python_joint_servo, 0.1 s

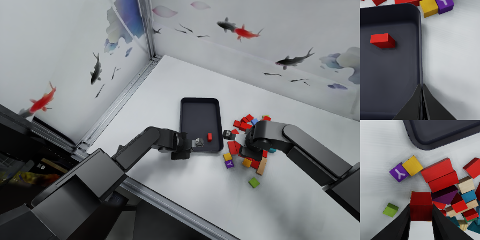R joints -12 35 38 -90 -27 37 76, 413 -225 84, 1 0 -100, 94 -35 1, 28. L joints 18 -12 -45 69 -7 -50 -23, 434 -21 34, 6 -58 -81, -99 3 -10, 3. Torso joints 0. Base. Camera 218 24 682, 49 0 -87, 0 -100 0
right.servo_j([-0.211, 0.612, 0.671, -1.569, -0.463, 0.654, 1.326])
right.gripper.move(0.028)
left.servo_j([0.308, -0.206, -0.777, 1.211, -0.128, -0.879, -0.409])
left.gripper.move(0.003)
torso.move(0.000)
base.move(0.000, 0.000, 0.000)

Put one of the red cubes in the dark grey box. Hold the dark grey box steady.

right.servo_j([-0.291, 0.578, 0.696, -1.505, -0.463, 0.704, 1.329])
right.gripper.move(0.024)
left.gripper.move(0.000)
